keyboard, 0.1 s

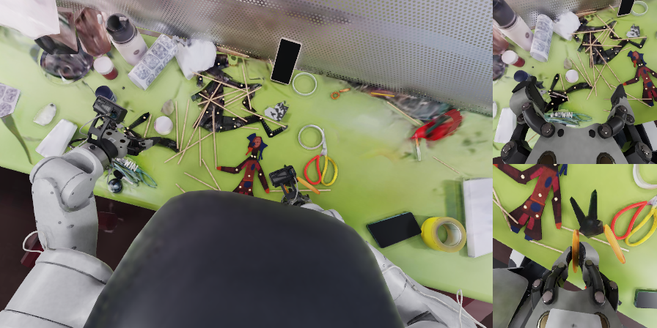R 128 884 70, -16 91 39, 93 0 36, 13. L -291 750 251, 37 61 70, 88 2 -48, 121. Camera 960, 0 98 19, 100 0 0

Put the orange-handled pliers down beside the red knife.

R> d9 s5 q2 x13
